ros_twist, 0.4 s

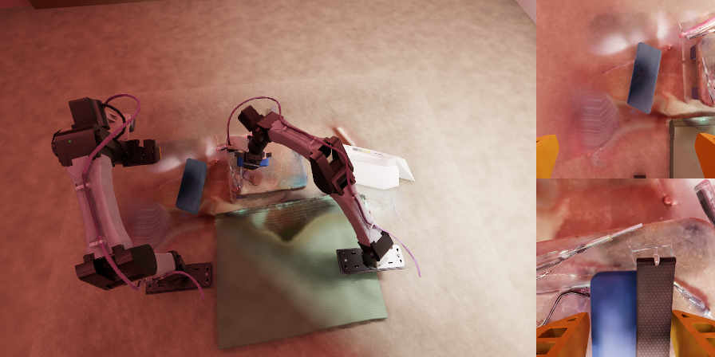R 398 69 38, 4 41 -91, 100 -8 0, 53. L 280 359 301, 46 1 -89, 2 -100 0, 93. Camera -161 27 948, 46 -3 -89, -9 -100 -2

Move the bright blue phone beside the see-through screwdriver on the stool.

right_twist: {linear: {x: -0.001, y: 0.009, z: -0.010}, angular: {x: 0.01, y: 0.00, z: 0.02}}
right_gripper: {position: 0.035}
left_twist: {linear: {x: 0.000, y: 0.000, z: 0.000}, angular: {x: 0.00, y: 0.00, z: 0.00}}
left_gripper: {position: 0.093}
